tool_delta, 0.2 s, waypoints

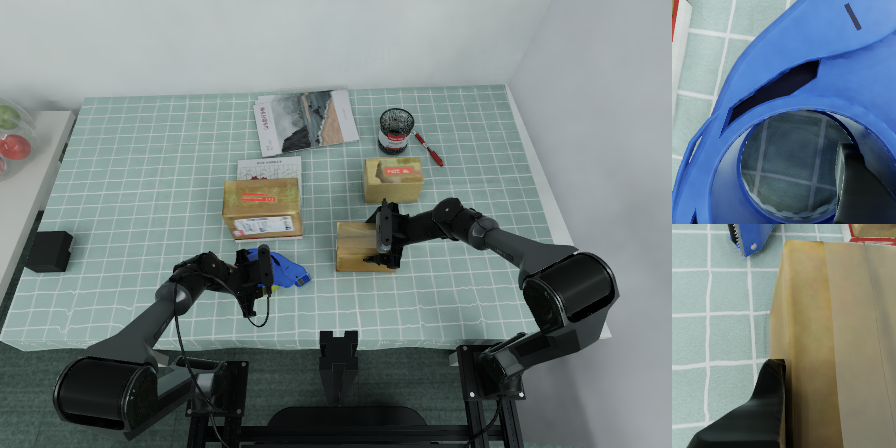R 80 802 368, -66 74 12, 3 -13 99, 81. L -158 850 276, 37 91 17, 20 10 -98, 20. Camera 891, 1 89 46, 100 -1 0

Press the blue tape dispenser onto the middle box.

R498500501500499501476 L503498493500499500485
